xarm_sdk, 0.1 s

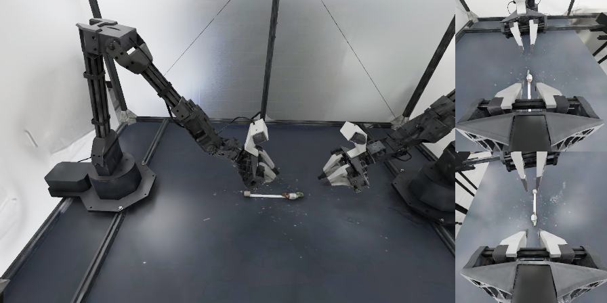R 6 -138 71, -7 81 -59, 100 2 -9, 24. L 2 4 85, -1 -86 -51, -100 2 -1, 26. Camera -492 120 552, 79 3 -61, 4 -100 0
right.set_servo_cartesian([5.8, -138.0, 71.1, -170.8, -53.5, 83.6])
right.set_gripper_position(323)
left.set_servo_cartesian([2.3, 3.7, 84.6, -179.3, -59.3, -91.5])
left.set_gripper_position(353)

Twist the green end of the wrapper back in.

right.set_servo_cartesian([5.7, -134.1, 76.1, -169.8, -54.8, 82.4])
right.set_gripper_position(336)
left.set_servo_cartesian([3.0, 6.4, 79.7, -179.7, -58.3, -90.9])
left.set_gripper_position(354)
